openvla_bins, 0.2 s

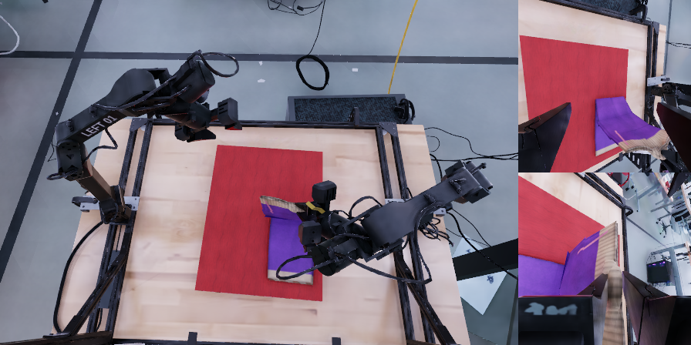R 97 86 744, -58 -28 77, 1 -94 -33, 12. L -82 -102 774, 57 22 79, 82 -20 -54, 79. Camera 1020, -1 -40 -92

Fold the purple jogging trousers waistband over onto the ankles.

127 137 128 132 128 127 0 128 128 128 128 128 128 255
